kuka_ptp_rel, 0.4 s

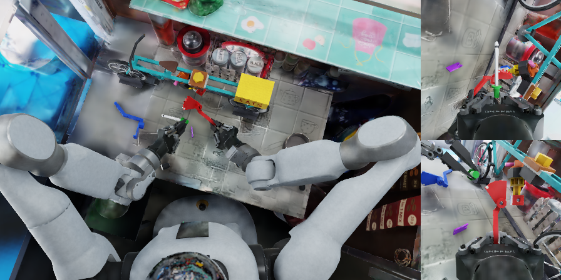R joints 33 47 -119 130 71 4 50, 424 -65 69, 71 45 -54, 67 -65 34, 11. L joints 123 72 -41 -139 117 4 60, 407 25 152, 67 -55 -49, 66 15 73, 12. Camera 160 -41 1182, 17 -1 -98, -6 -100 0

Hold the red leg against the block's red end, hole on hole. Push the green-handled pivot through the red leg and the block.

R: PTP_REL {A1 0.00, A2 0.00, A3 0.12, A4 0.00, A5 0.00, A6 0.00, A7 0.12}
R: GRIP(0.0)
L: PTP_REL {A1 4.58, A2 -1.68, A3 -0.35, A4 0.59, A5 6.72, A6 -2.59, A7 5.92}
L: GRIP(0.0)
